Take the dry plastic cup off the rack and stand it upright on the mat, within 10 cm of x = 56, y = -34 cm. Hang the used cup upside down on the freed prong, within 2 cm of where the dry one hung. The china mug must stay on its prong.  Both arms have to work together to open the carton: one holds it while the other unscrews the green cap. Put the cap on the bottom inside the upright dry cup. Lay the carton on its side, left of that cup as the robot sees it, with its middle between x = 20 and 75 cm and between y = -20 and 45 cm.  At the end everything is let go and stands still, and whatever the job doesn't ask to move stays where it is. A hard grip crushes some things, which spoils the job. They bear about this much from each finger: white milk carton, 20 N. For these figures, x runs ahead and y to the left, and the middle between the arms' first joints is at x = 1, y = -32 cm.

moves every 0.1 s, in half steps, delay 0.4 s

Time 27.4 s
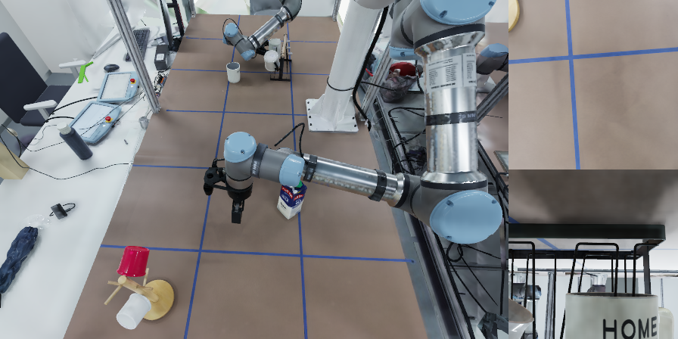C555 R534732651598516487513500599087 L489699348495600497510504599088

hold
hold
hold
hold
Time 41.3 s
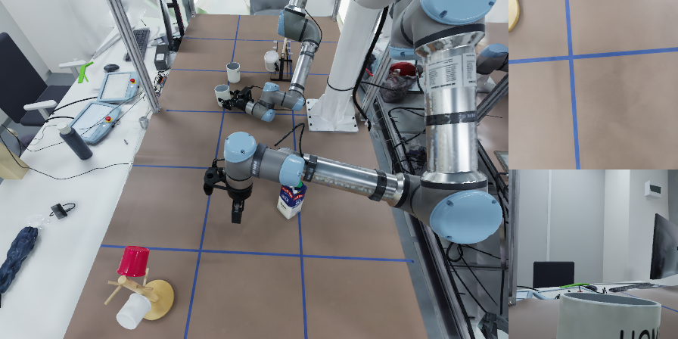C555 R454744553415500552552500585081 L489699348495600497510504599088

hold
hold
R500498500500500500514
R500498500498500500507
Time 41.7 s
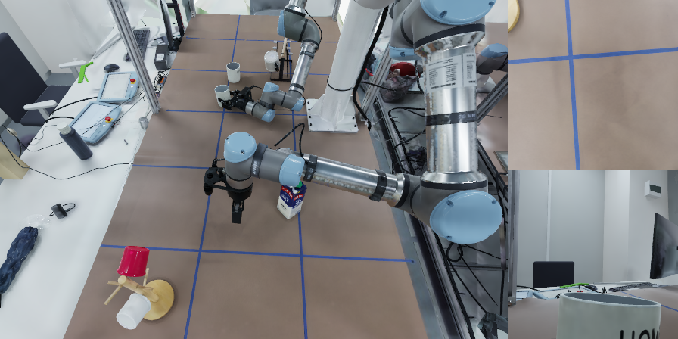C555 R454744553415500552552500585081 L489699348495600497510504599088

R500498500500500500507
R500500500500500500507
R508500497500500500505
R518500494
R533498483500500498500
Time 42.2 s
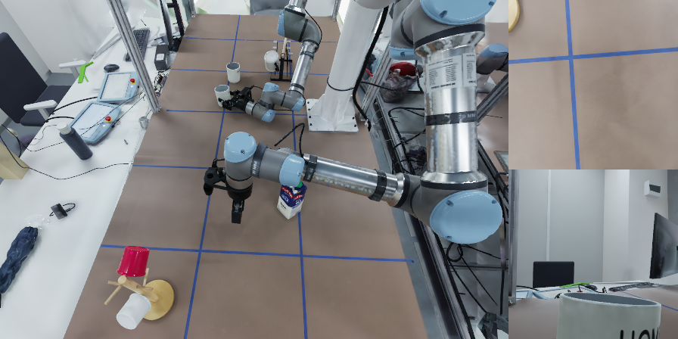C555 R454744553415500552552501585081 L489699348495600497510504599088

R546494474498500496500
R542476476493500487500
R536458481486500477500
R527430488479500464500
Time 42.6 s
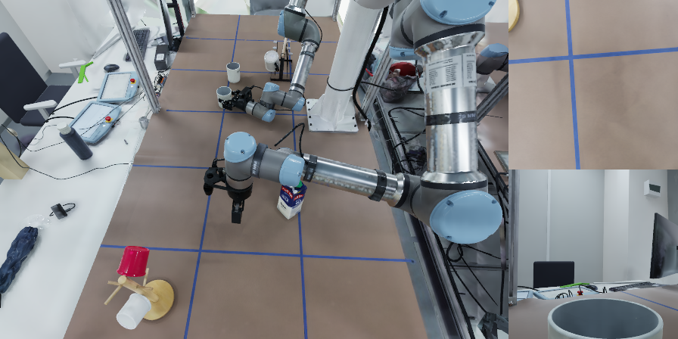C555 R454744553415500552552501585087 L489699348495600497510504599088

R519408492472500452500
R522396522467500445500
R525390550465502443500
R539422599470504455500
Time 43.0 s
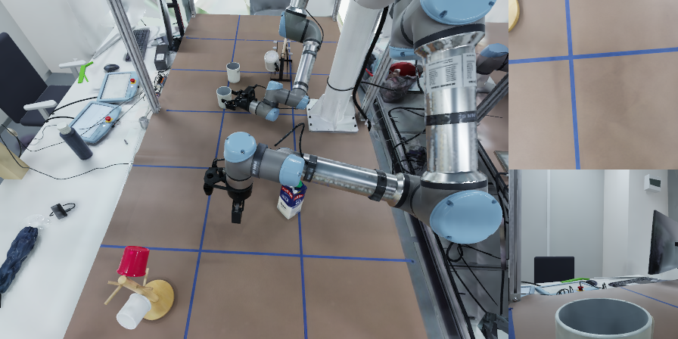C555 R459741550415506552552501585087 L489699348495600497510504599088

R551454640477506466500
R560482673484508479500
R565502693491510487500
R566510701493510491500
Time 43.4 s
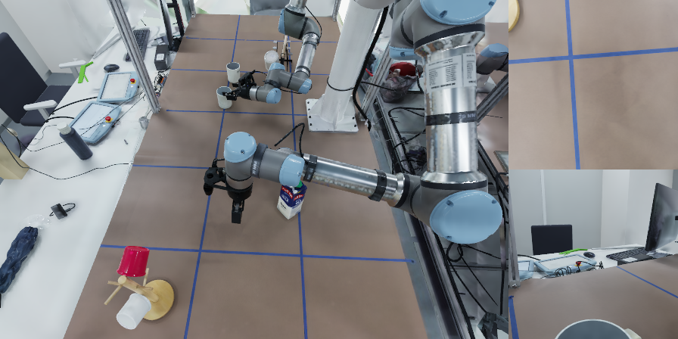C555 R463729553420533551554500584087 L489699348495600497510504599088

R566514701495512492500
R558514682495510494500
R552512660497510494500
R539510623498508496500
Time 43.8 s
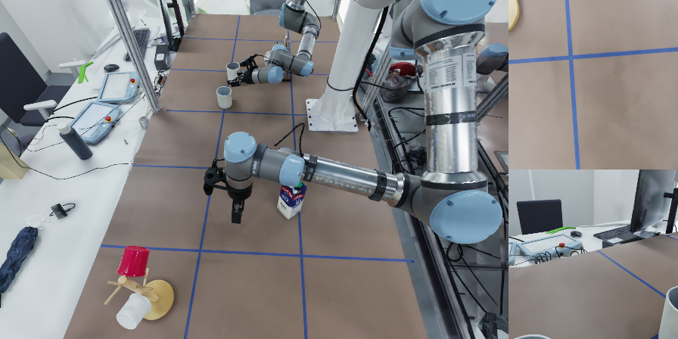C555 R470727573426544550556501583087 L489699348495600497510504599088

R528508594498506496500
R517504561
R509502537
R504500520
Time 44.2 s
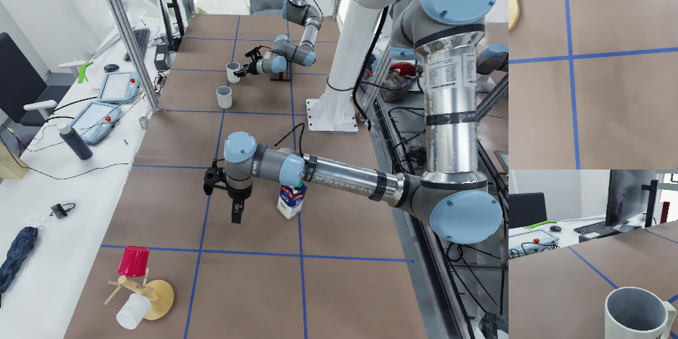C555 R477729592429546552559501580087 L489699348495600497510504599088

R501500510
R499500506
hold
hold
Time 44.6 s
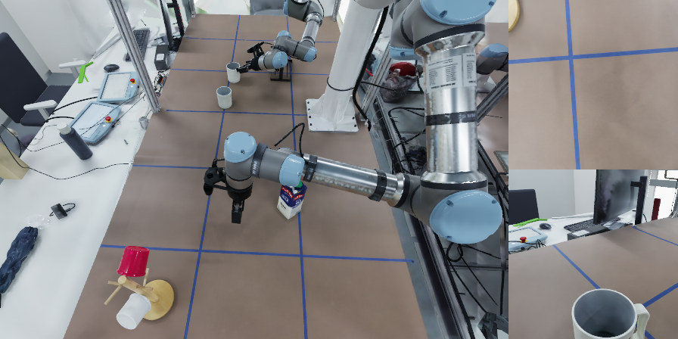C555 R480729601430548553561500579087 L489699348495600497510504599088

hold
hold
hold
hold
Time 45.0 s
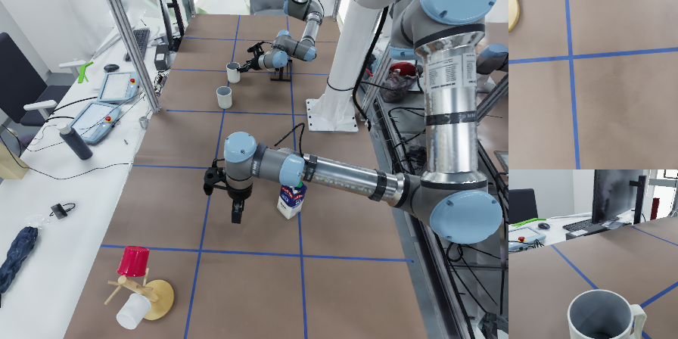C555 R480729602430548554561501579087 L489699348495600497510504599088

R500508498504500504500
R498516500507500507500
R494538501514500517500
R494558503520498526500
R485572507529498536500
R477582514534498543500
R466574521538498547500
R458564528538498547500
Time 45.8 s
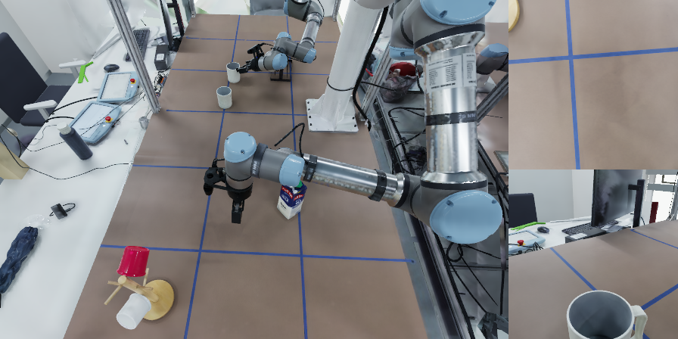C555 R479731602429544555562501579087 L489699348495600497510504599088

R456548530532498539500
R458534530525498532500
R460522528518498522500
R460512528511498515500
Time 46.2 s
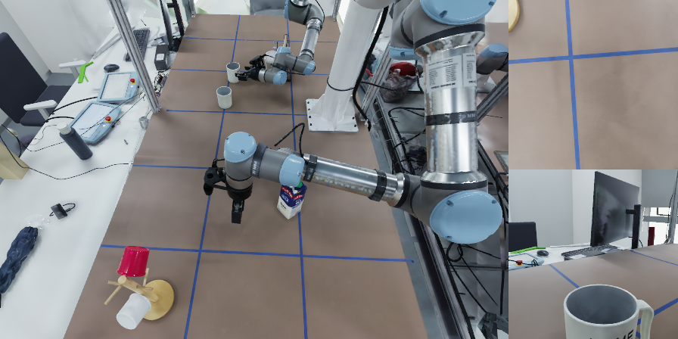C555 R476740604423524560562500579087 L489699348495600497510504599088

R460506528509498509500
R462504527507500507500
R466502523505500506500
R470502521
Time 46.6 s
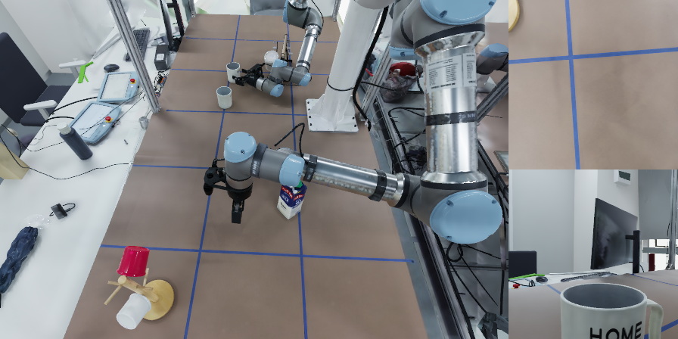C555 R471745608421506561561500579087 L489699348495600497510504599088

R479500514
R487500507
R492500503
R496500500
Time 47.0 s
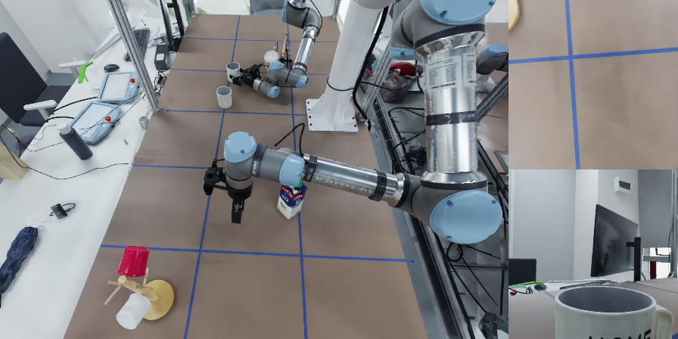C555 R467746611421501561561500579087 L489699348495600497510504599088

hold
hold
hold
R500498498500500500460
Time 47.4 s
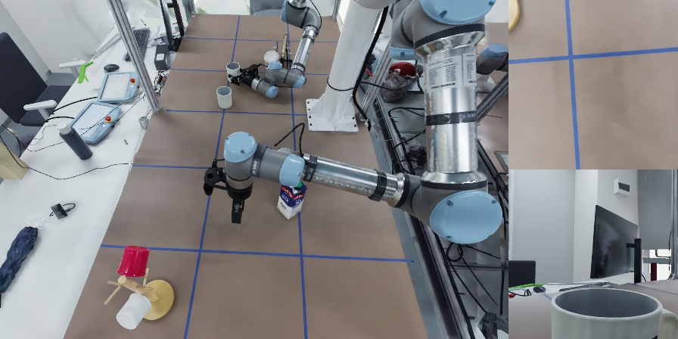C555 R465746613421500561561500579087 L489699348495600497510504599088

R500498500500500500460
R500500500500500500460
hold
R500490500500500498460
R500480500498500498460
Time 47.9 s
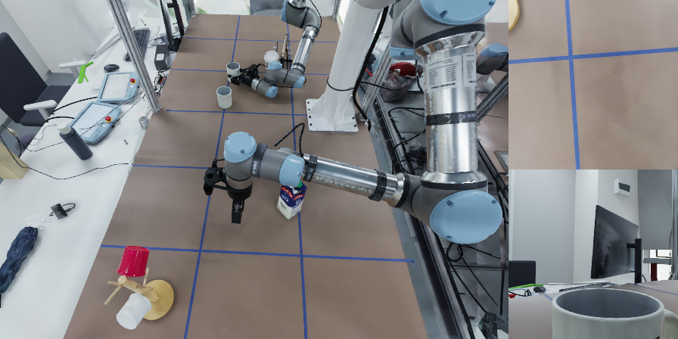C555 R464746613421500561561500579087 L489699348495600497510504599088

R500452502495500494460
R502426504493500491490
R513402511484498475490
R524386518477496462490
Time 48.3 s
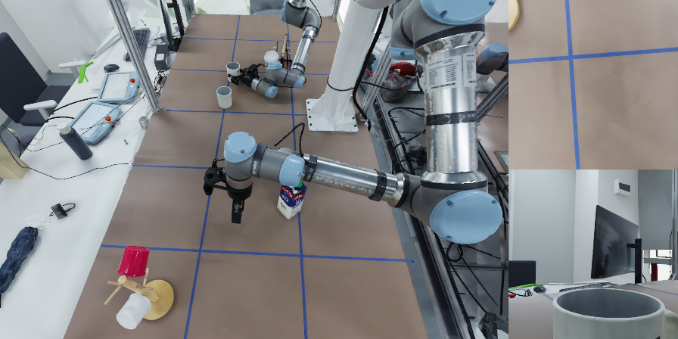C555 R464745612421500561561500579081 L489699348495600497510504599088

R541394530465492443490
R558404539457488428490
R570416546450486416490
R578426545446482410490
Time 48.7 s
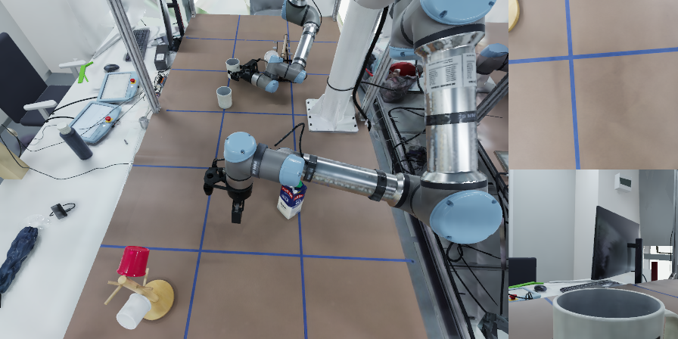C555 R465736613421508561561500579081 L489699348495600497510504599088

R584430545443480407490
R586432544443480407490
R592434544443480407490
R594434544445480406490
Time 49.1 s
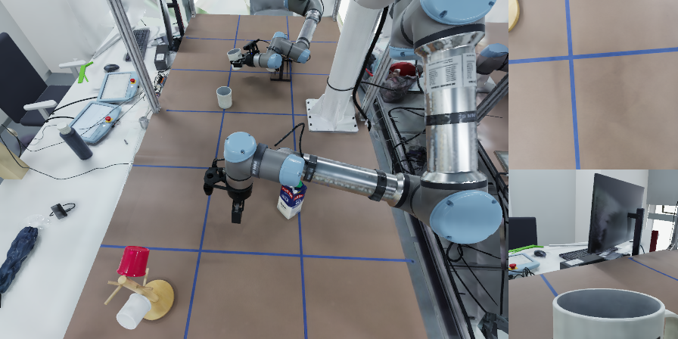C555 R470726618426537556559497581081 L489699348495600497510504599088

R600438545445480406490
R605440547447482404490
R611444550449482404490
R617446552449482402490
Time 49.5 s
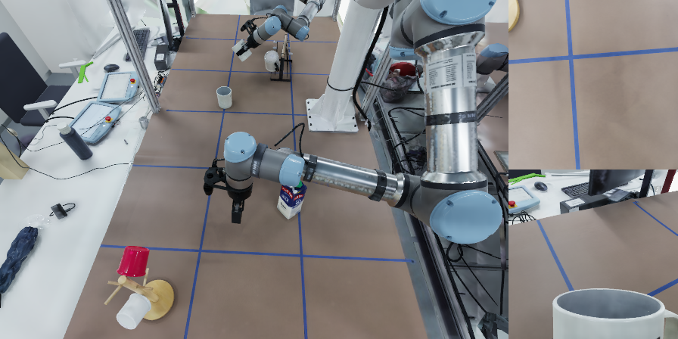C555 R480719625445574538552494586081 L489699348495600497510504599088

R623452555453482402490
R628456559453484400490
R630462561457484401490
R630468561459484403490
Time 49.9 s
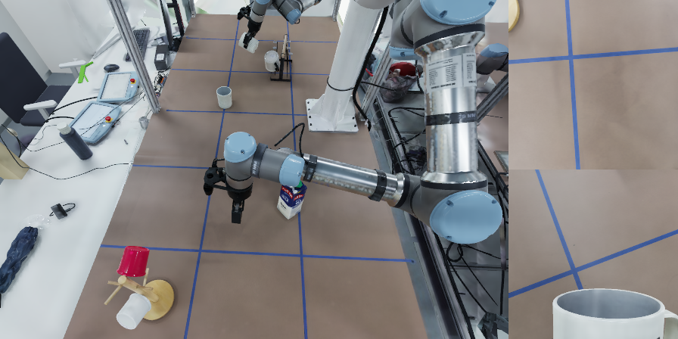C555 R492712631478596517542493590081 L489699348495600497510504599088

R628472557464484409490
R623478555468486412490
R623482555470486414490
R625486555472484416490
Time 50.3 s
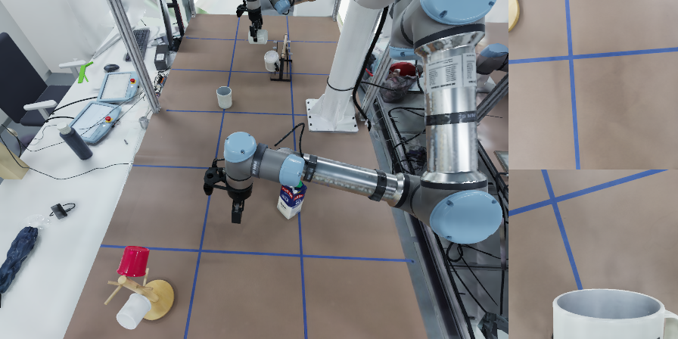C555 R510707640525597499531494595081 L489699348495600497510504599088

R617488552475486422490
R609488549478486430490
R586490537483490443490
R567492526486492457490
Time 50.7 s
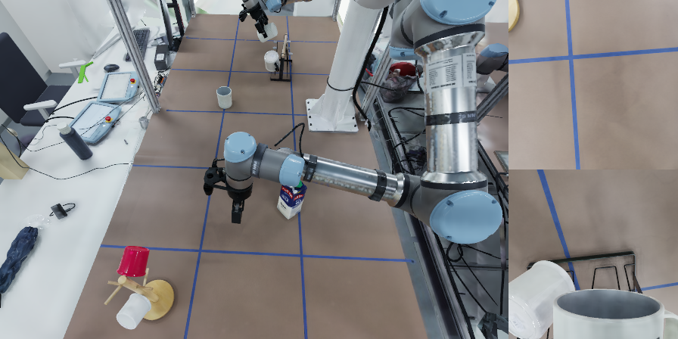C555 R525705648559580491522495597081 L489699348495600497510504599088

R544496516492494473490
R527498510494496482490
R514500505497498490490
R508500501
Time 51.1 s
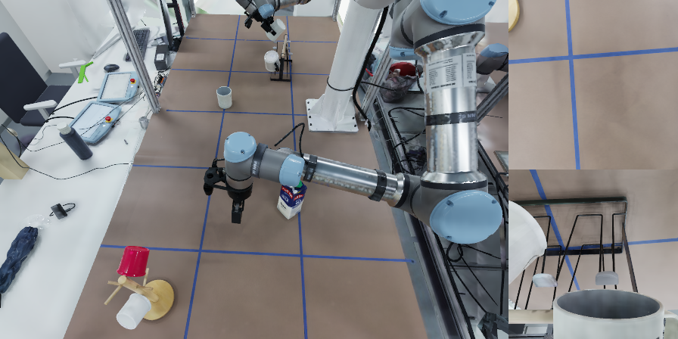C555 R536704653578562488516498599081 L489699348495600497510504599088

R504500500
hold
hold
hold
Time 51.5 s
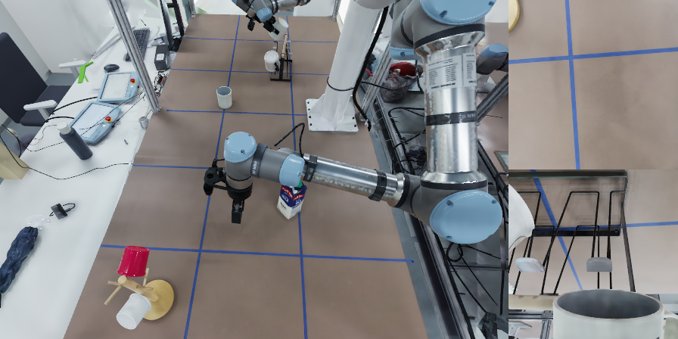C555 R540704655583555488514500599081 L489699348495600497510504599088

hold
hold
hold
R500510500500500498490
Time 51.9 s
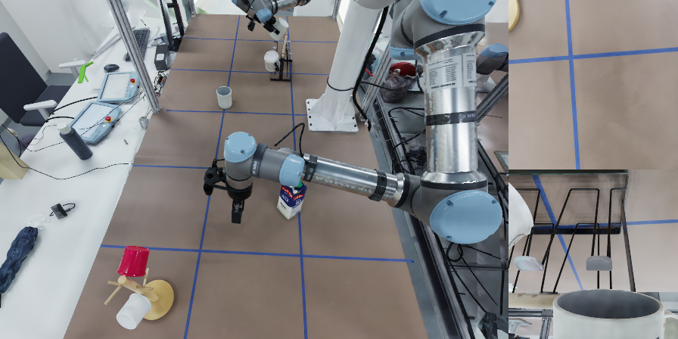C555 R540704655584554488514500599081 L489699348495600497510504599088

R500520500499500494490
R498538500499500486490
R496552500496500480490
R490566499496500474490
R486576499495500468490
R480584500495500464490
R476590500494500460490
R478588498494500460490
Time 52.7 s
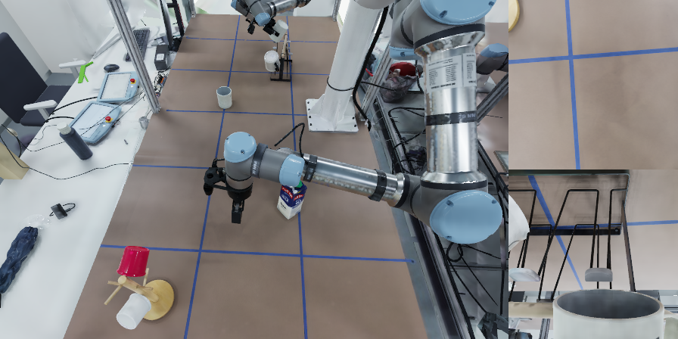C555 R540708655586549488514500599081 L489699348495600497510504599088

R482584498495500462490
R490572495495500466490
R495564492495500470490
R499550494496500476490
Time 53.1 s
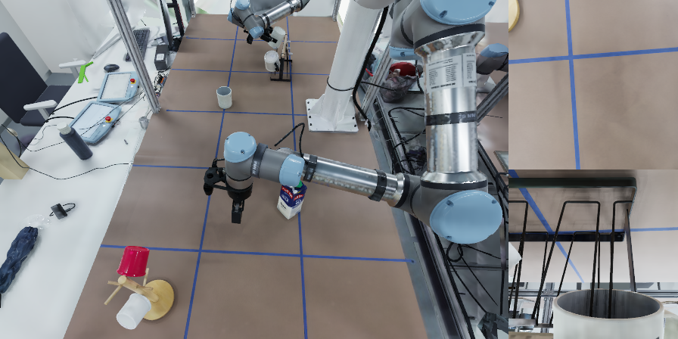C555 R537719655593534487514500599081 L489699348495600497510504599088

R501540494496500482490
R502526496499500488490
R502516498499500494490
R500508498
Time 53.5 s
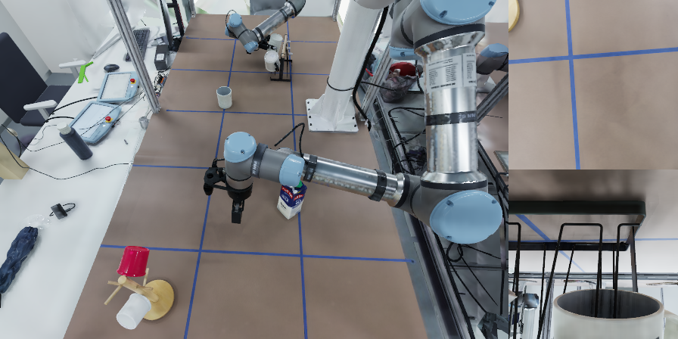C555 R536727654597522487514500599081 L489699348495600497510504599088

hold
hold
hold
hold
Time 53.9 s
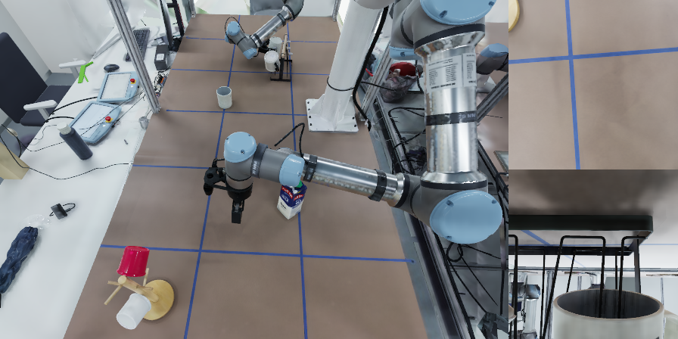C555 R536731654598516486514500599081 L489699348495600497510504599088

R500500500500500500514 L505502506498502496500
R500500500500500500507 L507504513495504492500
R500500502500500500507 L519512532490510483500
R500500500500500500507 L527516550486516473500
